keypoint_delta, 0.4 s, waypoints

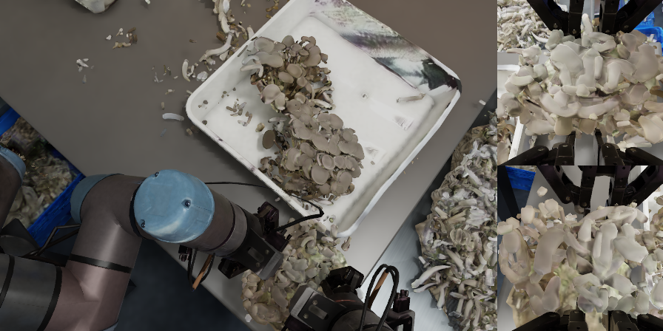R 109 688 19, -13 92 37, 56 -24 79, 21. L 21 690 89, 36 93 -3, -59 21 -78, 22. Camera 808, -1 94 33, 100 1 0

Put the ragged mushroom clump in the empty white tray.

R520396536504499505499501498 L522397538502499501498501493
